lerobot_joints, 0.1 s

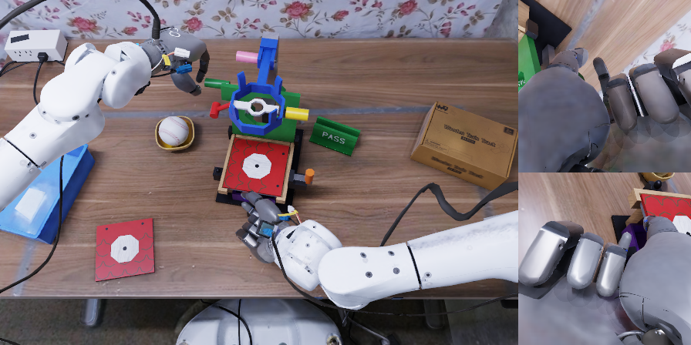R joints 16 -42 -115 -128 154 50 -43, 485 19 87, 74 65 -18, 28 -5 96, 22, tips -45 -145 233, -44 -177 234, -19 -143 134, -1 -140 129, 18 -149 122. L joints -6 44 68 -86 27 8 -30, 704 107 200, 7 -2 -100, 99 -9 7, 10, tips -54 155 222, -53 173 223, -29 149 127, -8 150 123, 8 157 114. Camera 149 -4 863, 46 -1 -89, -4 -100 -1
{"right_j1.pos": 15.7, "right_j2.pos": -41.9, "right_j3.pos": -115.1, "right_j4.pos": -128.1, "right_j5.pos": 153.7, "right_j6.pos": 50.2, "right_j7.pos": -42.5, "right_grip.pos": 23, "right_thumb_x.pos": -45.4, "right_thumb_y.pos": -144.6, "right_thumb_z.pos": 233.3, "right_index_x.pos": -43.7, "right_index_y.pos": -176.6, "right_index_z.pos": 233.7, "right_middle_x.pos": -18.9, "right_middle_y.pos": -142.6, "right_middle_z.pos": 133.7, "right_ring_x.pos": -1.1, "right_ring_y.pos": -140.2, "right_ring_z.pos": 128.6, "right_little_x.pos": 18.4, "right_little_y.pos": -148.8, "right_little_z.pos": 122.4, "left_j1.pos": -6.3, "left_j2.pos": 43.8, "left_j3.pos": 68.1, "left_j4.pos": -86.0, "left_j5.pos": 27.1, "left_j6.pos": 8.5, "left_j7.pos": -30.2, "left_grip.pos": 10, "left_thumb_x.pos": -53.7, "left_thumb_y.pos": 155.2, "left_thumb_z.pos": 221.7, "left_index_x.pos": -53.2, "left_index_y.pos": 172.8, "left_index_z.pos": 222.5, "left_middle_x.pos": -29.0, "left_middle_y.pos": 149.2, "left_middle_z.pos": 126.9, "left_ring_x.pos": -8.3, "left_ring_y.pos": 150.1, "left_ring_z.pos": 122.9, "left_little_x.pos": 8.4, "left_little_y.pos": 157.3, "left_little_z.pos": 113.6}

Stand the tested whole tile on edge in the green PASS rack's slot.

{"right_j1.pos": 15.3, "right_j2.pos": -40.5, "right_j3.pos": -115.7, "right_j4.pos": -126.3, "right_j5.pos": 152.0, "right_j6.pos": 52.2, "right_j7.pos": -42.0, "right_grip.pos": 23, "right_thumb_x.pos": -45.4, "right_thumb_y.pos": -144.6, "right_thumb_z.pos": 233.3, "right_index_x.pos": -43.7, "right_index_y.pos": -176.6, "right_index_z.pos": 233.7, "right_middle_x.pos": -18.9, "right_middle_y.pos": -142.6, "right_middle_z.pos": 133.7, "right_ring_x.pos": -1.1, "right_ring_y.pos": -140.2, "right_ring_z.pos": 128.7, "right_little_x.pos": 18.4, "right_little_y.pos": -148.9, "right_little_z.pos": 122.4, "left_j1.pos": -6.3, "left_j2.pos": 43.9, "left_j3.pos": 68.1, "left_j4.pos": -86.0, "left_j5.pos": 27.1, "left_j6.pos": 8.4, "left_j7.pos": -30.2, "left_grip.pos": 10, "left_thumb_x.pos": -53.8, "left_thumb_y.pos": 155.2, "left_thumb_z.pos": 221.8, "left_index_x.pos": -53.2, "left_index_y.pos": 172.9, "left_index_z.pos": 222.6, "left_middle_x.pos": -29.0, "left_middle_y.pos": 149.2, "left_middle_z.pos": 126.9, "left_ring_x.pos": -8.3, "left_ring_y.pos": 150.1, "left_ring_z.pos": 122.8, "left_little_x.pos": 8.4, "left_little_y.pos": 157.3, "left_little_z.pos": 113.6}
